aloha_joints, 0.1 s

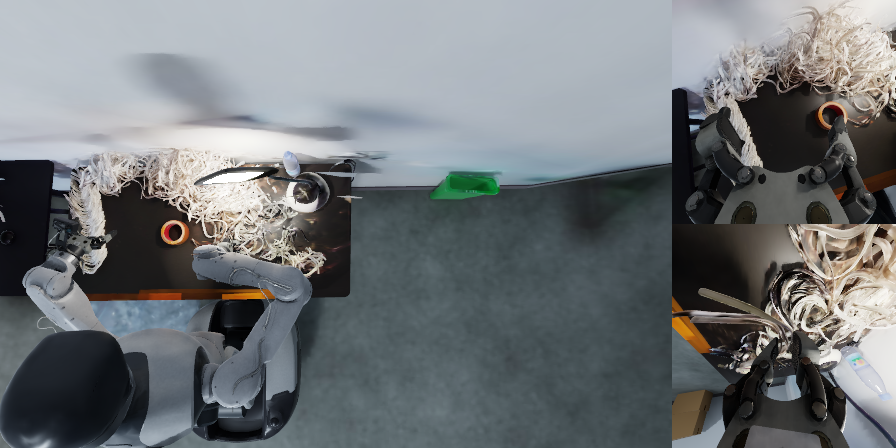R joints -4 -58 -16 -105 -36 -13 75, 376 -110 114, 22 -7 -97, 97 13 21, 18. L joints 82 -84 -116 -118 61 -34 -70, 461 336 251, 79 -23 -57, -30 -95 -3, 121. Camera 320 -509 1501, 10 0 -99, -2 -100 0
[1.440, -1.465, -2.019, -2.065, 1.063, -0.600, -1.220, 1.00, -0.071, -1.010, -0.282, -1.840, -0.628, -0.234, 1.307, 0.15]

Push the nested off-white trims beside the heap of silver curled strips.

[1.440, -1.465, -2.019, -2.065, 1.063, -0.600, -1.220, 1.00, -0.060, -1.128, -0.309, -1.783, -0.549, -0.155, 1.302, 0.03]
